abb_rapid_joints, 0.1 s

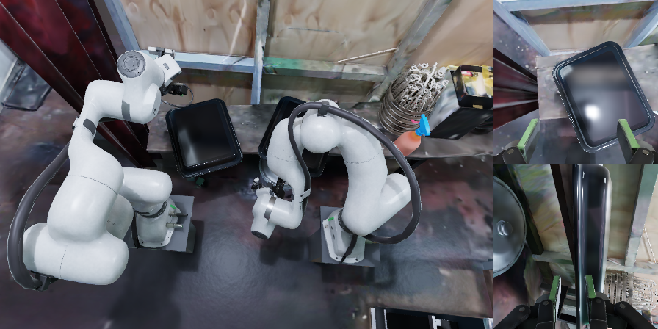R joints 40 49 44 -144 -89 76 95, 221 -140 5, 91 -31 -29, 28 -9 96, 28. L joints -2 -62 -12 -161 -5 126 -4, 346 333 376, 45 3 -89, -1 -100 -3, 86. Camera -291 18 1220, 41 1 -91, 8 -100 2
T_ROB_R: MoveAbsJ [39.7,48.6,43.5,-143.9,-88.6,76.0,95.3], vmax, fine, tool0;
T_ROB_R: g_MoveTo 27.8;
T_ROB_L: MoveAbsJ [-2.0,-62.3,-11.5,-160.6,-5.1,125.6,-4.4], vmax, fine, tool0;
T_ROB_L: g_MoveTo 85.6;

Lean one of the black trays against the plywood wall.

T_ROB_R: MoveAbsJ [37.2,47.0,41.9,-145.1,-91.9,77.9,94.0], vmax, fine, tool0;
T_ROB_R: g_MoveTo 27.4;
